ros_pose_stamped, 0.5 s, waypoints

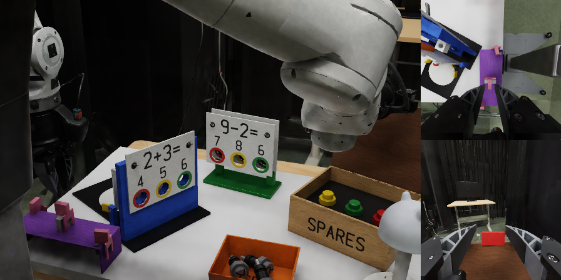R 613 -478 266, 94 -33 -8, -33 -94 -1, 57. L 246 65 144, 2 -10 -99, -100 -1 -2, 20. Camera -434 -465 611, 86 30 -42, 33 -94 0
right_pose: {position: {x: 0.6133, y: -0.4777, z: 0.2657}, orientation: {x: 0.723, y: -0.127, z: 0.670, w: 0.112}}
right_gripper: {position: 0.0571}
left_pose: {position: {x: 0.2463, y: 0.0653, z: 0.1438}, orientation: {x: 0.711, y: -0.701, z: 0.043, w: 0.032}}
left_gripper: {position: 0.0200}

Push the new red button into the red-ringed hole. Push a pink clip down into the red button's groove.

right_pose: {position: {x: 0.5561, y: -0.4600, z: 0.2610}, orientation: {x: 0.723, y: -0.127, z: 0.670, w: 0.115}}
right_gripper: {position: 0.0578}
left_pose: {position: {x: 0.2465, y: 0.0652, z: 0.1439}, orientation: {x: 0.710, y: -0.702, z: 0.043, w: 0.030}}
left_gripper: {position: 0.0202}
